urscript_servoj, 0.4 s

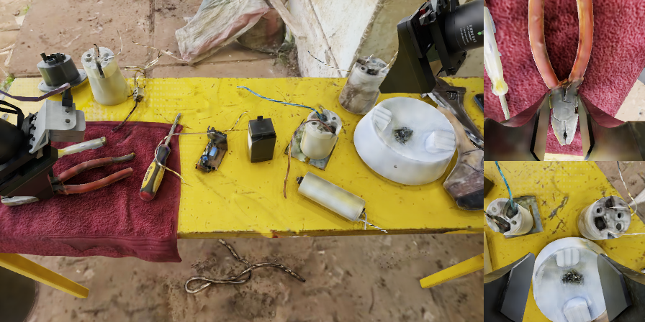R joints -2 98 80 -41 -33 -41, 408 -252 150, 47 53 -71, 75 -67 -1, 71. L joints 8 100 62 -52 25 80, 294 308 27, 6 -42 -90, -95 -29 7, 32. Camera 37 17 479, 54 -5 -84, -5 -100 3
servoj([-0.0401, 1.7033, 1.3979, -0.7070, -0.5733, -0.7094]) # right
rq_move(47) # right
servoj([0.1400, 1.7474, 1.0812, -0.9012, 0.4446, 1.3992]) # left
rq_move(162) # left

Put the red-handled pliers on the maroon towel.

rq_move(46) # right
servoj([0.1372, 1.7397, 1.0949, -0.9185, 0.4386, 1.3959]) # left
rq_move(98) # left
